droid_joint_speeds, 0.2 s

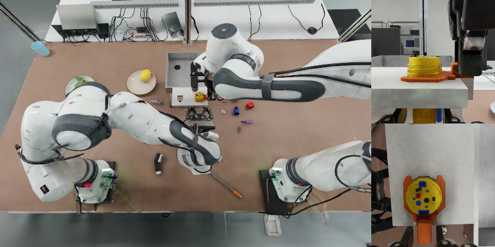R joints 24 1 28 -118 -2 118 -36, 338 -94 274, 0 -3 -100, 100 1 0, 28. L joints -53 42 -37 -113 111 76 -144, 328 -46 214, 100 0 0, 0 -100 0, 42. Camera -54 20 937, 35 1 -94, -1 -100 -1

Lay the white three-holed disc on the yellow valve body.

[0.00, 0.00, 0.00, 0.00, 0.00, 0.00, 0.00, 0.67, 0.00, 0.00, 0.00, 0.00, 0.00, -0.01, 0.00, 0.50]
